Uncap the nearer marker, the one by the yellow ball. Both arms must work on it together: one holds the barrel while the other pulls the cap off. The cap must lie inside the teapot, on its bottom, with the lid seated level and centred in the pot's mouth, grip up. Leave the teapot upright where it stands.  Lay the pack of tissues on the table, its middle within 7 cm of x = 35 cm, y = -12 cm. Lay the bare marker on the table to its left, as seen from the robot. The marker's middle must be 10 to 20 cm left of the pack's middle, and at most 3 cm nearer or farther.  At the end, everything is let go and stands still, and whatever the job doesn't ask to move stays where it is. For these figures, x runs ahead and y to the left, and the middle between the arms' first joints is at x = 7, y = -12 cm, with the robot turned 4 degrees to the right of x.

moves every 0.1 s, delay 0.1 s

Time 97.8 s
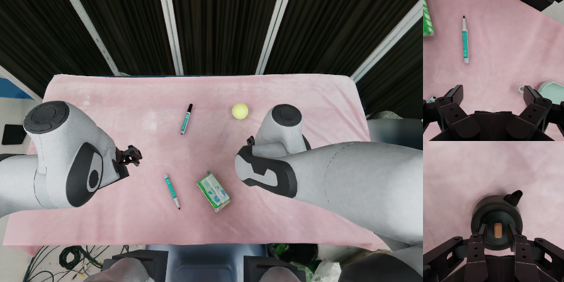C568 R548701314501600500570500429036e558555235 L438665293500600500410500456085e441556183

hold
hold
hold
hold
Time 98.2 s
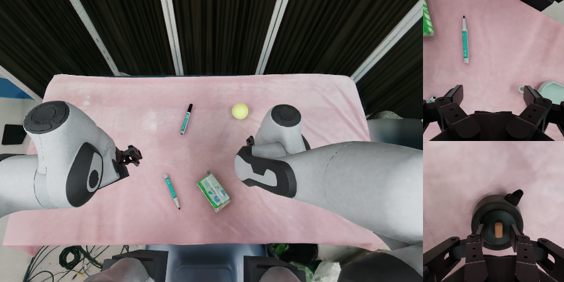C568 R547701314501600500570499429036e558555235 L438665293500600500410500456085e441556183

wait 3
R501493500
R500486500
R502467500
R503448499
R514431494499500501540
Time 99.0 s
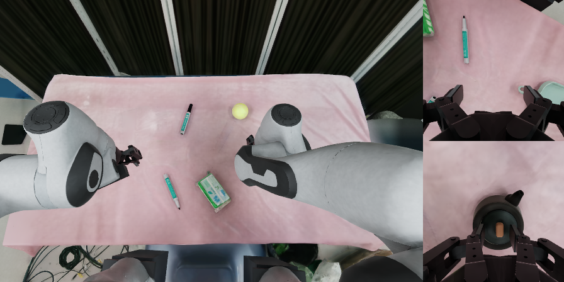C568 R547699315501600501570500428036e558554232 L438665293500600500410500456085e441556183

R524421490499500501540
R532422485499499502540
R535428482499498502536
R528444482499498503527
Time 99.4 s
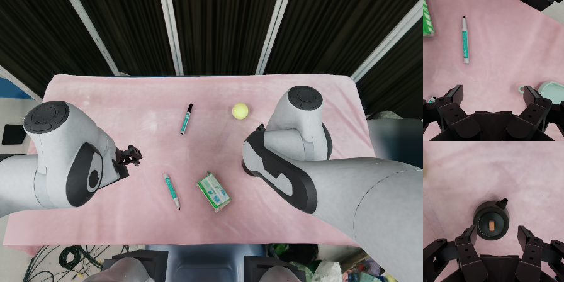C568 R554680315503600501569499428062e558551218 L438665293500600500410500456085e441556183

R520459483498498503518
R508476486498498503509
R501487488497498503500
R497494490497498503500
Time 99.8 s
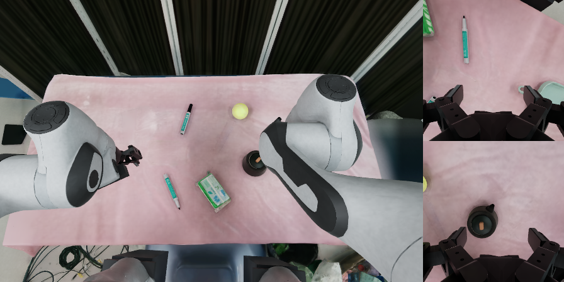C568 R562668313503600503569500427085e558550206 L438665293500600500410500456085e441556183

R497496491497498503500
R497496491497498503500
R497496491497498503500
R498495493498498503500
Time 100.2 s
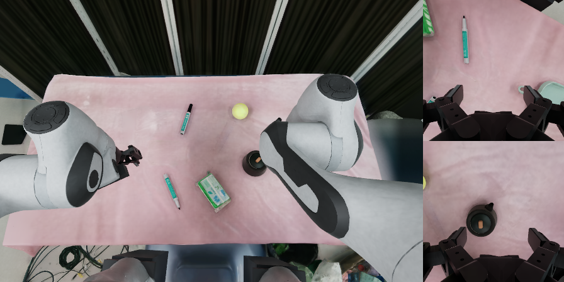C568 R561669311502600501569499428085e558550206 L438665293500600500410500456085e441556183

R499495496
R499495498
R499497499
hold
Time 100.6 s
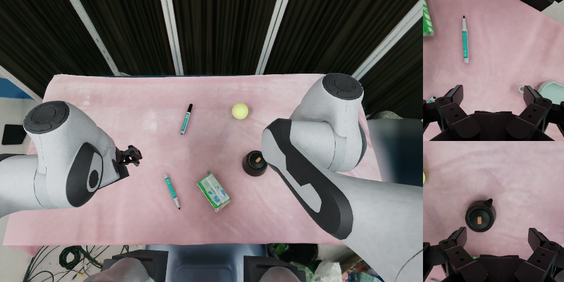C568 R561667310500600500570500429085e558550205 L438665293500600500410500456085e441556183

hold
hold
hold
hold
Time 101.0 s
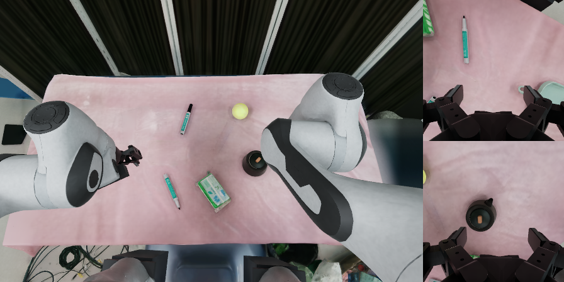C568 R561667310500600500570500429085e558550204 L438665293500600500410500456085e441556183

hold
hold
hold
hold
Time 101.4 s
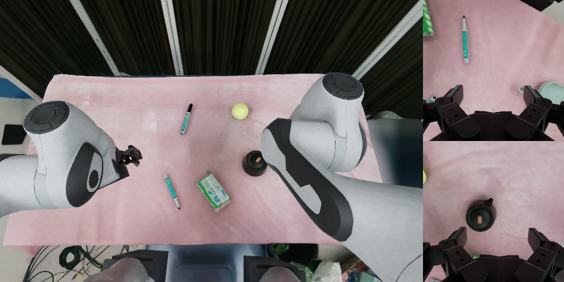C568 R561667310500600500570500429085e558550204 L438665293500600500410500456085e441556183

hold
hold
hold
hold
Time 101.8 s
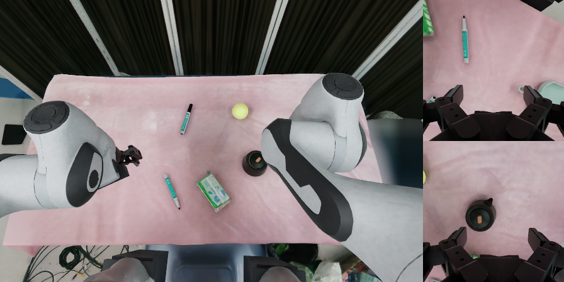C568 R561667310500600500570500429085e558550204 L438665293500600500410500456085e441556183

hold
hold
hold
hold
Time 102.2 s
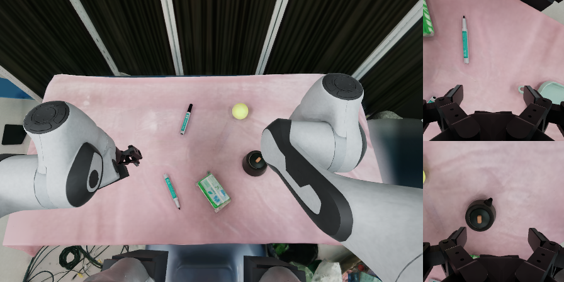C568 R561667310500600500570500429085e558550204 L438665293500600500410500457085e441556183

done
